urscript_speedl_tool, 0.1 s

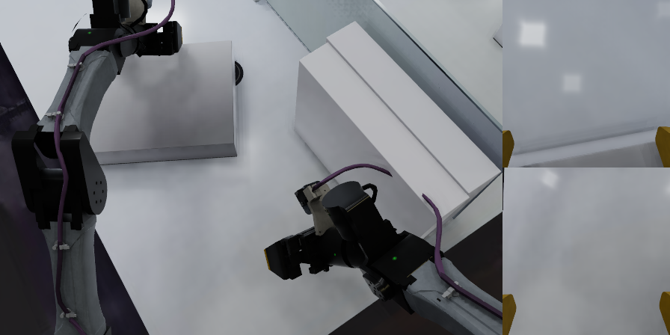R 13 799 184, -64 73 24, 74 51 44, 93. L -273 810 631, 10 74 67, 99 -4 -10, 93. Camera 901, -7 93 37, 100 8 0

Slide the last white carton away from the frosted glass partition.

speedl(in_tool([0.004, -0.001, 0.020, 0.02, -0.04, -0.01]), a=5) # right
rq_move(0) # right
speedl(in_tool([0.002, -0.025, 0.014, 0.13, -0.01, -0.06]), a=5) # left
rq_move(0) # left
